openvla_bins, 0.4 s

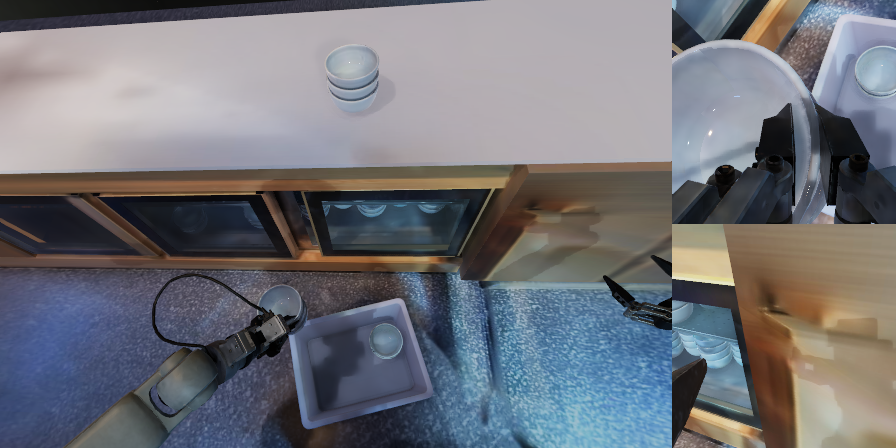R 538 77 646, -31 -66 68, 93 -35 9, 101. L -99 232 850, 52 -12 84, 55 80 -23, 11. Camera 1329, -9 -48 -87

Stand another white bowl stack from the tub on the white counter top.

128 128 128 128 128 128 255 105 73 83 128 124 122 0
